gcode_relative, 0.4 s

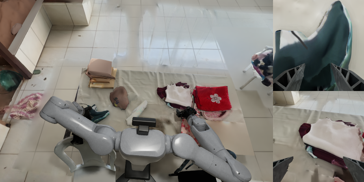R 351 -310 173, 78 20 -59, 25 -97 0, 82. L 282 425 56, 23 -24 -94, -73 -68 -1, 44. Camera -188 28 1292, 51 2 -86, 7 -100 1

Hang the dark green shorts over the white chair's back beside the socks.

T2 G91 G1 X-0.3 Y0.4 Z-7.0 A0.0 B0.0 C0.0 S44.7
